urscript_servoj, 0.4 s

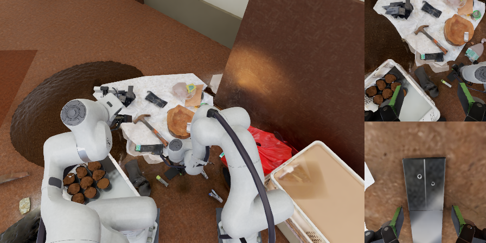R joints 19 54 11 -123 -67 171 144, 348 59 10, 0 1 -100, -78 -63 0, 81. L joints 4 -62 6 -159 0 126 10, 353 286 590, 48 -2 -88, -2 -100 1, 88. Camera -130 7 1369, 52 1 -86, -1 -100 -2
servoj([0.3319, 0.9441, 0.1853, -2.1478, -1.1693, 2.9927, 2.5070]) # right
rq_move(20) # right
servoj([0.0780, -1.0773, 0.0988, -2.7822, -0.0031, 2.1919, 0.1746]) # left
rq_move(0) # left

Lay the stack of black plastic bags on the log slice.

servoj([0.3274, 0.9443, 0.1947, -2.1461, -1.1573, 2.9764, 2.4959]) # right
rq_move(146) # right
